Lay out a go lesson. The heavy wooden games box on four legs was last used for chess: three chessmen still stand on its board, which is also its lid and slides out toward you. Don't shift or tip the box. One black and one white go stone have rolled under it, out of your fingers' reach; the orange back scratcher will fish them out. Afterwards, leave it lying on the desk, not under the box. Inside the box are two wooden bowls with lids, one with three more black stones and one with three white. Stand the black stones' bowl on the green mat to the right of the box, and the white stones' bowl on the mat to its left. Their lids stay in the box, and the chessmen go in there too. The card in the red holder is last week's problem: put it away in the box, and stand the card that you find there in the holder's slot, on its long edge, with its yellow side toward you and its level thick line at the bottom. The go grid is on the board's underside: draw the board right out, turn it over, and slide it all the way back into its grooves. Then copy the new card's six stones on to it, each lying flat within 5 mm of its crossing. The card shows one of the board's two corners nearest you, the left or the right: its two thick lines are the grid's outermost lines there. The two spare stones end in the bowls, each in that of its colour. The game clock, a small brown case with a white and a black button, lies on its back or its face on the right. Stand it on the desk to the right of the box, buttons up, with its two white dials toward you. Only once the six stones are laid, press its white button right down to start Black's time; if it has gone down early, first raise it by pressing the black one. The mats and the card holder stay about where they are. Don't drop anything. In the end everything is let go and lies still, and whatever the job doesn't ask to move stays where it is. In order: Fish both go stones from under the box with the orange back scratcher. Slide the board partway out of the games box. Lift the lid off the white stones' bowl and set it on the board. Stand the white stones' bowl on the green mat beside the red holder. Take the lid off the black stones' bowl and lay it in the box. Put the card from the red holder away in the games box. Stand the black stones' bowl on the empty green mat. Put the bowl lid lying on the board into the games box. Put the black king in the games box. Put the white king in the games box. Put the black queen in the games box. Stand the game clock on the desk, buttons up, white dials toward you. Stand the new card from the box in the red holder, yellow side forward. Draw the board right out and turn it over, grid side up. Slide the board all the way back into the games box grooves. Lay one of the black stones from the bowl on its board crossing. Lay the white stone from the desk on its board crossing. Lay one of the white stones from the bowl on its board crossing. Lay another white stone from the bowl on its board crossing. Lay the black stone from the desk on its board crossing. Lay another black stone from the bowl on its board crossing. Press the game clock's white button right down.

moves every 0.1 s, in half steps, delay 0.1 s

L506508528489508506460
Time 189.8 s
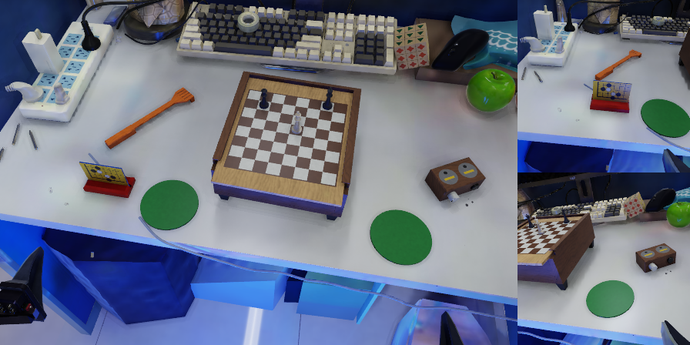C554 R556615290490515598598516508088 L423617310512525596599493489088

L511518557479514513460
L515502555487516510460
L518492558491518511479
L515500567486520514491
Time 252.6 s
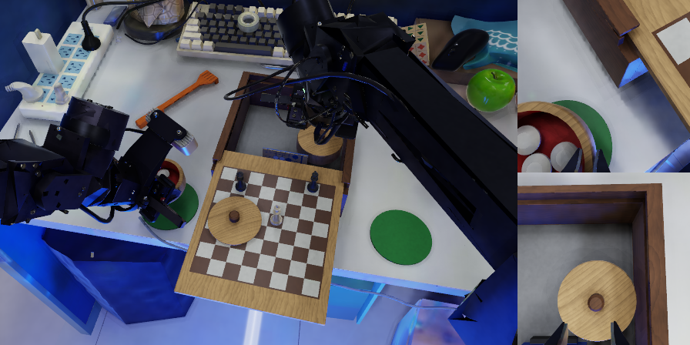C554 R521624364510587548597501478025 L467638340543579544572498431008

R506504499 L504530499499506494493
R504500501 L508518501501504494493
R500500502 L508518499499504496493
L508516497
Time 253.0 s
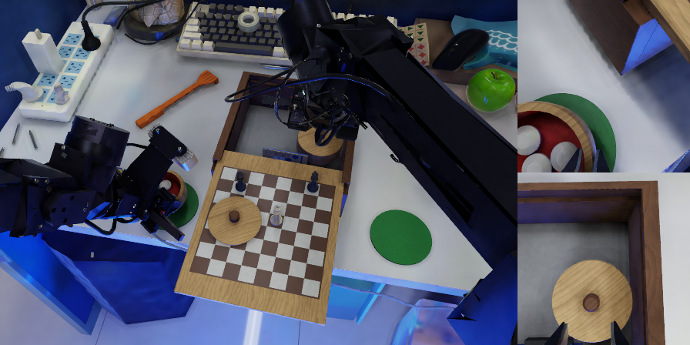C554 R521624364512587548597500477025 L466643340545578543571499429008

L508510499
L506508497
L506504497
L506504497
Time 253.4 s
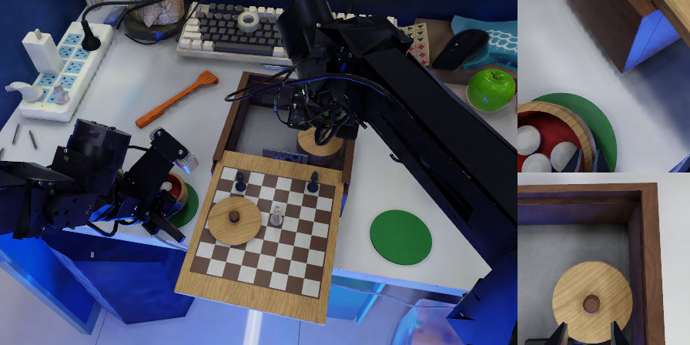C554 R521624364512587548597499477025 L466645340545578543570499429008

L506504497498502496514
L506504497498502496511
L506504497498502496508
L502504498
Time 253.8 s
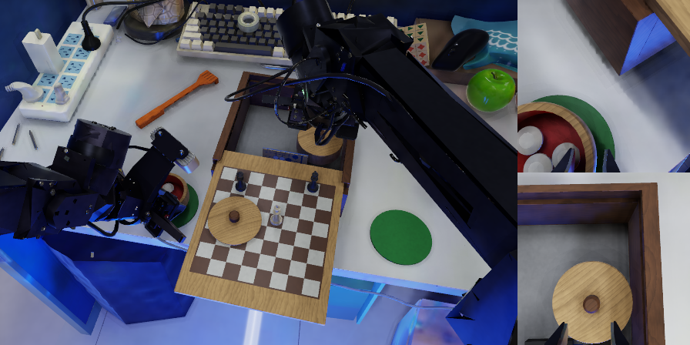C554 R521624364512587548597499477025 L467645340546578543570498428017

hold
hold
L500490498
L500478498
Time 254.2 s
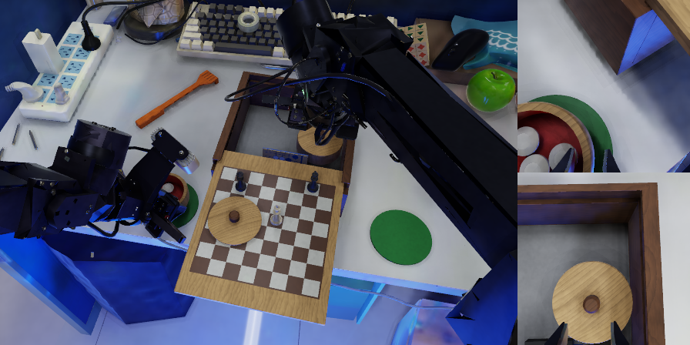C554 R521624364512587548597499477025 L467645340547578542570497428018

L484456504500512502500
L471438512500522502500
L454456516501534504500
L447482513499544506500
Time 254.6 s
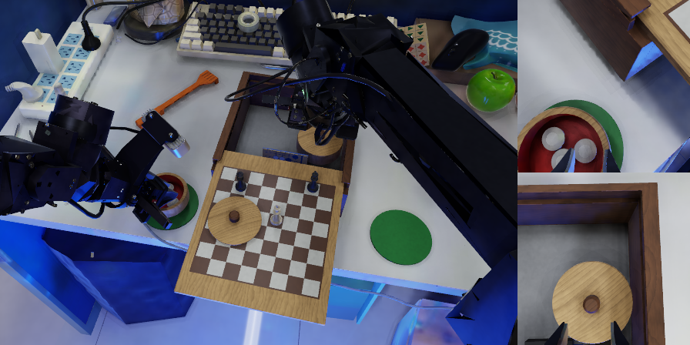C554 R521624364512587548597499477025 L462635344550578538562498422018

L447498511499548506500
L447500511499550506500
L449496511501550506500
L449496509501550504500
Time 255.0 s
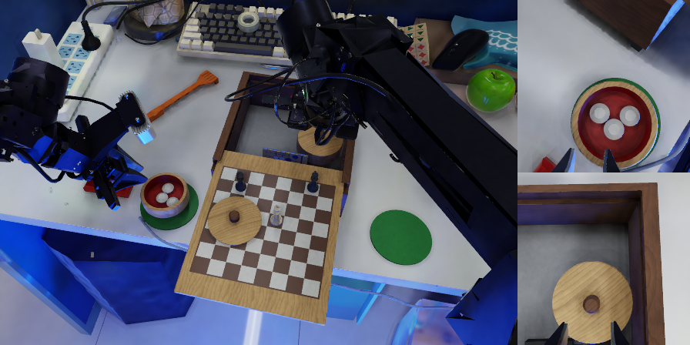C554 R521624364512587548597499477025 L452635348556579525542499409018

L450496506499550504500
L448496507497550504500
L471496496496534502500
L475496491496530501500
